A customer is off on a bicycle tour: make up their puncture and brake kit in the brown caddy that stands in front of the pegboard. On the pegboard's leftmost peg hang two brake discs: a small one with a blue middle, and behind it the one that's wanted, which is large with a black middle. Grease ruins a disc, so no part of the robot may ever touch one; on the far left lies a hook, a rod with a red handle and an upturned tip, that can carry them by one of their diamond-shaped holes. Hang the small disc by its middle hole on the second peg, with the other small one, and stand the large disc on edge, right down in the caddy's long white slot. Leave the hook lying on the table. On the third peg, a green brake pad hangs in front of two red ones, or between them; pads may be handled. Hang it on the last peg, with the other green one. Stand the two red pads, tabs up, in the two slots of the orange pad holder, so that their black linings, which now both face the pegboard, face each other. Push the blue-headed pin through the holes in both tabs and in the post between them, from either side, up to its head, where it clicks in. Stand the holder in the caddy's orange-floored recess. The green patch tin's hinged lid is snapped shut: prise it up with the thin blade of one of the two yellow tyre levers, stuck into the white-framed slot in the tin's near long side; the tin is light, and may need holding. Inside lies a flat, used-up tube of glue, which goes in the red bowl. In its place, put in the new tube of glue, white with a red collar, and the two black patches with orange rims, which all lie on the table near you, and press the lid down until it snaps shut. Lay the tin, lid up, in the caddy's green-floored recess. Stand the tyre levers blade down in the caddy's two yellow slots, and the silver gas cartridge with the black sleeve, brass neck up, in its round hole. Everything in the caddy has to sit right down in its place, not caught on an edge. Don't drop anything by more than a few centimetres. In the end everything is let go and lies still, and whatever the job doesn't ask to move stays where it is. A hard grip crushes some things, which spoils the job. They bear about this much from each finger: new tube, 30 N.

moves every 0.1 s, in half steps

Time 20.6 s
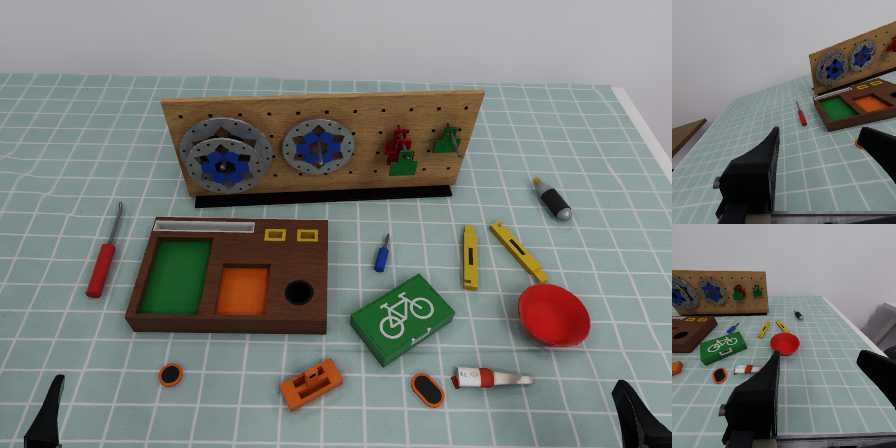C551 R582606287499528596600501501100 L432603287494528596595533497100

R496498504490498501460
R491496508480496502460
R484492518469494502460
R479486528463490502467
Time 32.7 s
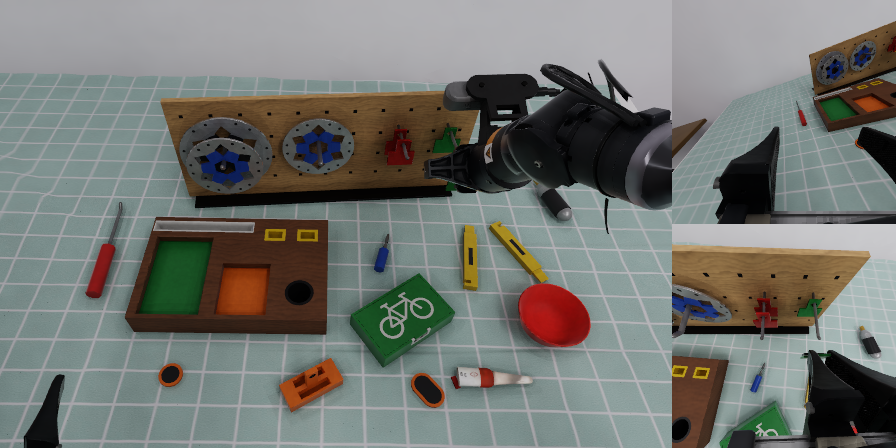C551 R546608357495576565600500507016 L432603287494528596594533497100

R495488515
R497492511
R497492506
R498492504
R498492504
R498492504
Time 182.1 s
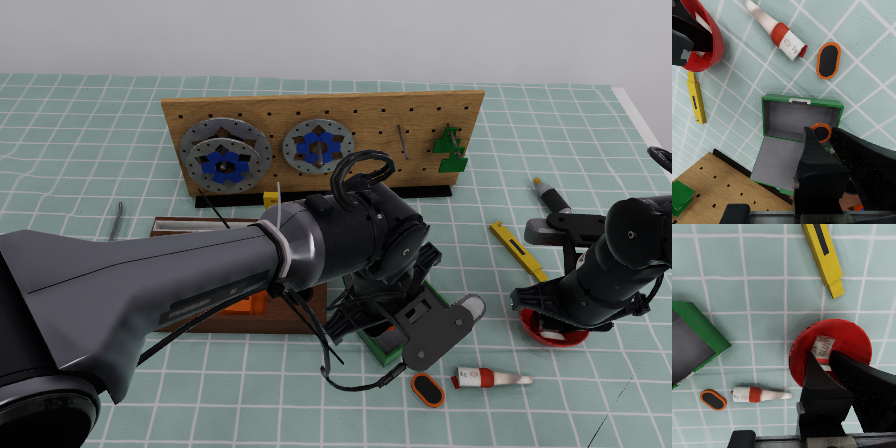C551 R572634317500598517600501496026 L521628316514598515421521442026

R501492504 L515504502500506500490
R501492504 L517502503
R500492506 L515502502500506500490
R500494503 L511500498
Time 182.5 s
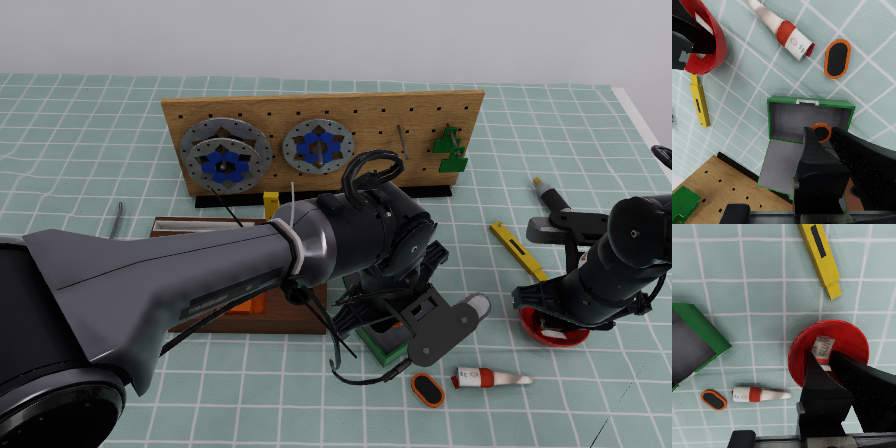C551 R572633317500598518600501496026 L523629318515598516420521444026

R500496503 L506500495
R499498501500500500514 L504498493
R499498501500500500511 L503498492
R499498501500500500508 L503498492
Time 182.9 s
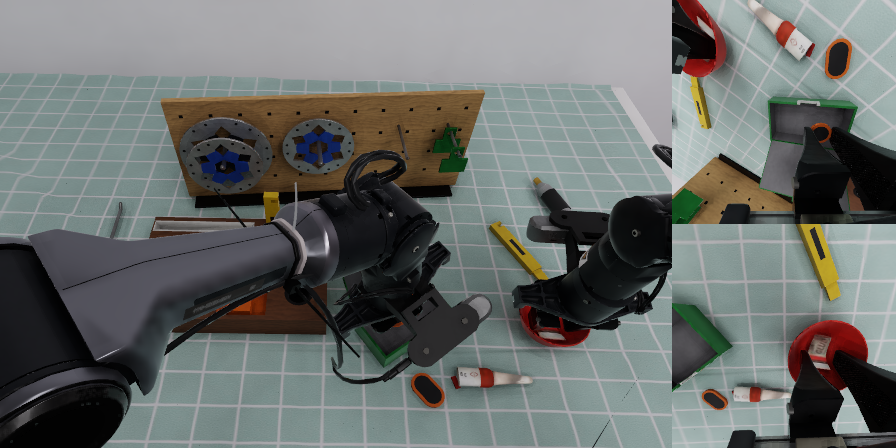C551 R572633318500598518600501496036 L524629318515598516419521445026

L503498492
L503498494
L502498496
hold
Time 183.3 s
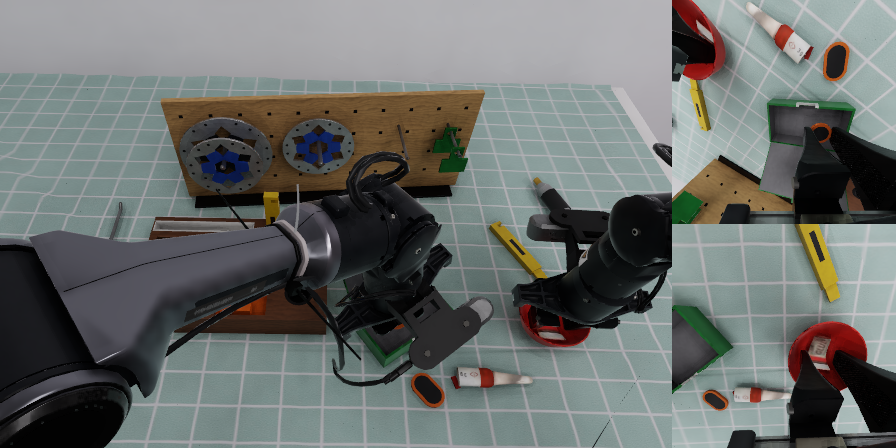C551 R572633318500598519600501495036 L524629317515598515419521445026

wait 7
L500510497
L500522494499498499490
L502532493
L500536494
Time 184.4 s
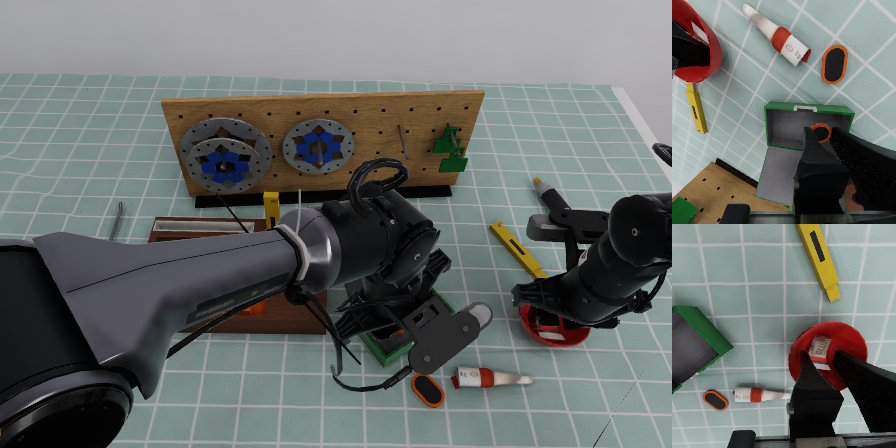C551 R572633318500598519600501495036 L524631316515598514419520445026

L502536496
L500528497
L500526500
L499526501497496500490
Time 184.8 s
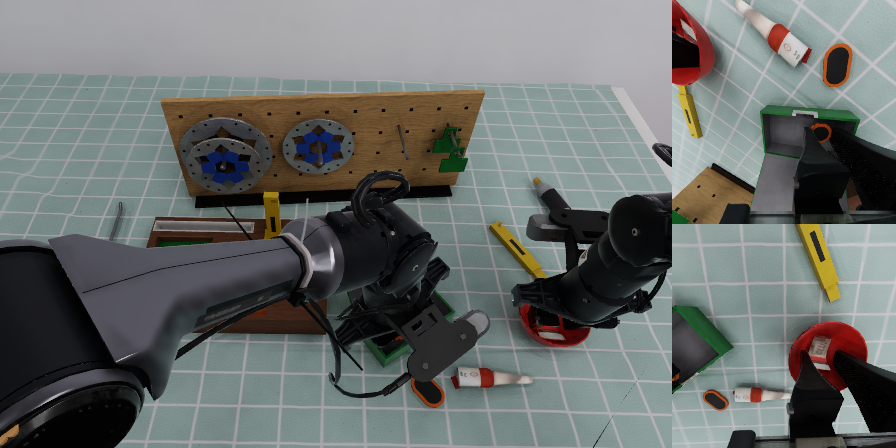C551 R572633318500598519600501495036 L524634316515598514419520445026

L497528500
L497518503499498501490
L497508506501500501490
L497506506
